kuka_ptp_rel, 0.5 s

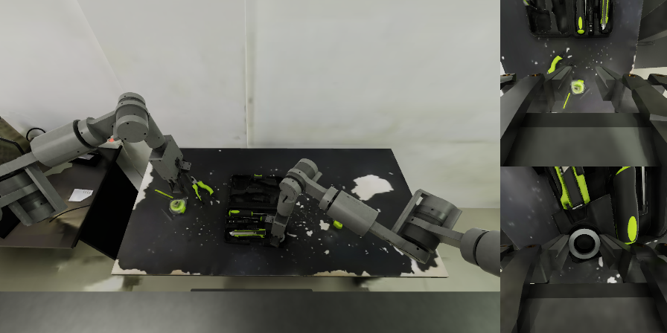R joints 132 -95 -124 -58 25 89 -17, 429 -99 36, 0 1 -100, 92 -38 -1, 45. L joints 41 73 -41 -92 -55 96 22, 529 219 229, -1 -14 -99, -100 7 0, 36. Torso joints 77. Base. Camera 107 0 919, 59 0 -81, 0 -100 0

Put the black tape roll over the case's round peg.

R: PTP_REL {A1 0.28, A2 0.03, A3 -0.18, A4 0.39, A5 0.35, A6 -0.40, A7 0.50}
R: GRIP(0.0)
L: GRIP(37.5)
